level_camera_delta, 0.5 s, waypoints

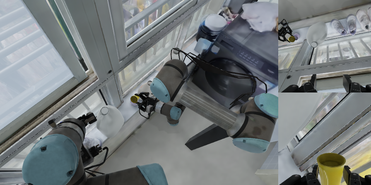R -22 1058 455, -82 33 48, 11 -72 68, 53. L -210 542 145, -24 86 45, -85 3 -52, 56. Camera 1220, 0 90 43, 100 0 0

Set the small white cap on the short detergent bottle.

R587368628591502451460 L599610648512551500499
